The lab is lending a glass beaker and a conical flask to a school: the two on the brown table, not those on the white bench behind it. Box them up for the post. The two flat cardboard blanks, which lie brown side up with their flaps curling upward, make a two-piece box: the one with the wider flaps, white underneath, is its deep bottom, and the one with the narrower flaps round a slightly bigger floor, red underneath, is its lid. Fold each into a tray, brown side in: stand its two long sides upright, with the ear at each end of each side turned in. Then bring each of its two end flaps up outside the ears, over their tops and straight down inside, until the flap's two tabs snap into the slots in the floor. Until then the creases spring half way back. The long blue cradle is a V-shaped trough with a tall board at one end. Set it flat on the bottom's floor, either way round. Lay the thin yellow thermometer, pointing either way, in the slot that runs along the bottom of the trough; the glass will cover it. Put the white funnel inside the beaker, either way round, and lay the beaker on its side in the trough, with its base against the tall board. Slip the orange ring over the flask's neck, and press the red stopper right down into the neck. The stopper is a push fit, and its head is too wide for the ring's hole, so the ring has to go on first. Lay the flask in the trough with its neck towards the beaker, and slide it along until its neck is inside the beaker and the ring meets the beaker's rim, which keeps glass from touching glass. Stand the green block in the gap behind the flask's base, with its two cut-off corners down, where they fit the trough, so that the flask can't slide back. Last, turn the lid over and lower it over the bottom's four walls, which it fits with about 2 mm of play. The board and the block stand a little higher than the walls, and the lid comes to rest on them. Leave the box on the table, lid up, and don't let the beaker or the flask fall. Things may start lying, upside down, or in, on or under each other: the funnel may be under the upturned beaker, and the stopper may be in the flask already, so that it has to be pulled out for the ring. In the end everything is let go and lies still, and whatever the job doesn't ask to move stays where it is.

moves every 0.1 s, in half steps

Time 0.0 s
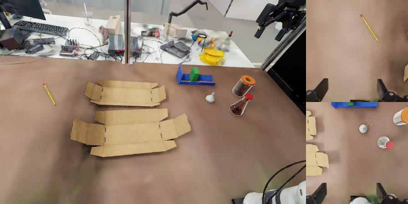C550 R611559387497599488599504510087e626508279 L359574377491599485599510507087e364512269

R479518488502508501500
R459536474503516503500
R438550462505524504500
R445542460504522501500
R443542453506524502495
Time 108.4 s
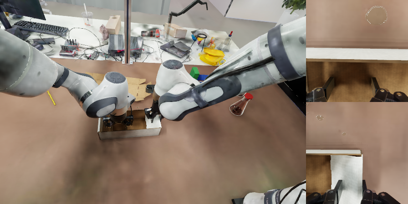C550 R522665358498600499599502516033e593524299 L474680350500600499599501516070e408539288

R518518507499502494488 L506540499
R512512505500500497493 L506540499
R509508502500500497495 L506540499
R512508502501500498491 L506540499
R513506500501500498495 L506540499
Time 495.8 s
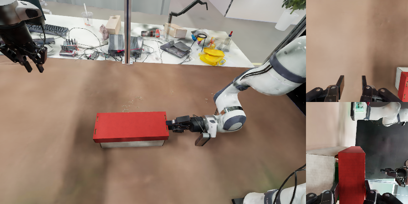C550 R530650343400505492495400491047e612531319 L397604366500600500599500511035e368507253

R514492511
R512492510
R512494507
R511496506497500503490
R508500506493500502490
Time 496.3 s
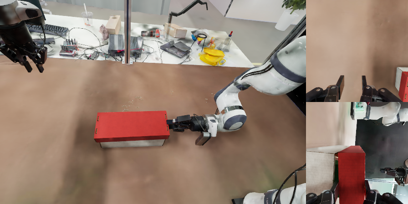C550 R531650344400505492496400491047e612531319 L397604366500600500599500511035e368507253

R508504506490500502490
R506506508487500503490
R508508509486500501490
R507508511484498500490
R506508508487498503490
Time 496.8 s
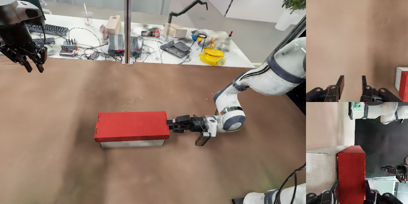C550 R531652344400504492496400496047e612533321 L397604366500600500599500511035e368507253

R506510508490498502490
R506512505493500505490
R507512504495500503490
R507514504496500505490
R507514504
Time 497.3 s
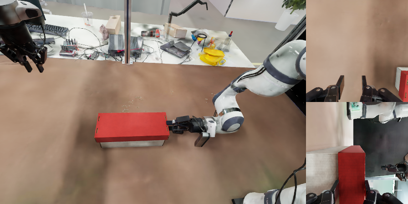C550 R531654344400502492498400500047e612536324 L397604366500600500599500511035e368507253

R506514505498498506490
R506514502501498506490
R506512502
R504512501
R503510500
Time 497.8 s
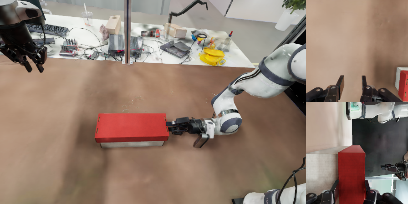C550 R531656345400500492500400500047e612539326 L397604366500600500599500511035e368507253

R503508500
R504504498
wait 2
R503498500
R503498500
R504498498
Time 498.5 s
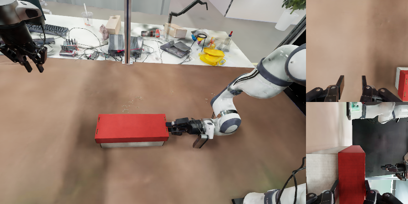C550 R531657345400500492500400500047e612540327 L397604366500600500599500511035e368507253

R504498498
hold
hold
hold
hold
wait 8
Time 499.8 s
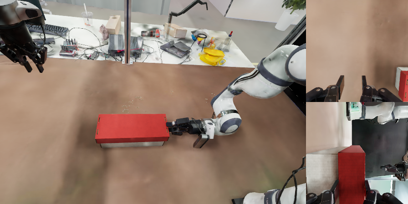C550 R532657344400499491501400500047e612540327 L397604366500600500599500511035e368507253

R500500500500500500515
R500500500500500500515
R500500500500500500515
R500502500498500499510
hold
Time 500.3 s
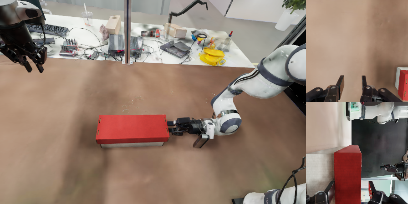C550 R532657345400499491501400500062e612540327 L397604365500600500599500511035e368507253

hold
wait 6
R527500502
R553500505
R563480505
R562454507
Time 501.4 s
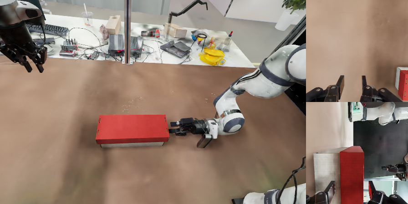C550 R538658345400501490499400500062e614539327 L397604365500600500599500511035e368507253

R543416504
R523384501
R511362496
R504352493
R505386488
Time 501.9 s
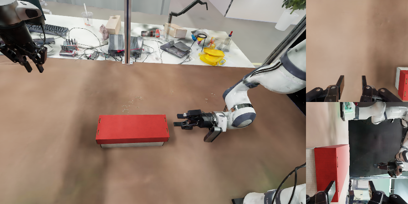C550 R541642347400499491501400501062e618529319 L397604365500600500599500511035e368507253

R506424487
R507462485
R506486487
R506496489
R505498494
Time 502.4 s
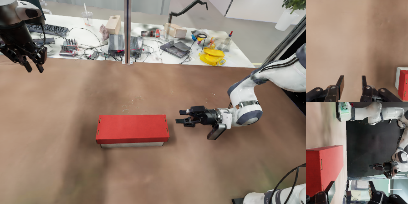C550 R541635346400498491501400501062e619523312 L397604365500600500599500511035e368507253

R504496498
R503492500
R502492501
R500494500
hold
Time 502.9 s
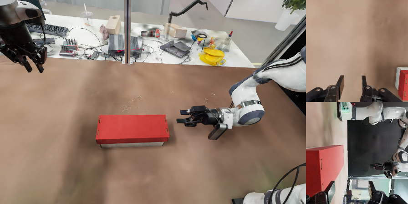C550 R542634346400500492500400500062e620522311 L397604365500600500599500511035e368507253

hold
hold
hold
hold
hold
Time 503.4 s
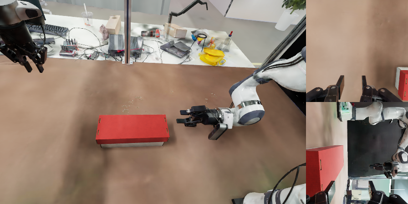C550 R542634345400500491500400500062e620522310 L397604365500600500599500511035e368507253

hold
hold
hold
hold
hold
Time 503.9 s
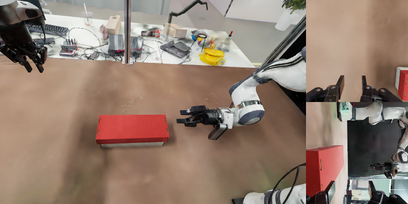C550 R542634345400500491500400500062e620522310 L397604365500600500599500511035e368507253

hold
hold
hold
hold
hold
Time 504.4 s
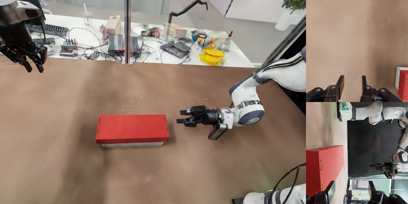C550 R542634345400500491500400500062e620522310 L397604365500600500599500511035e368507253

done
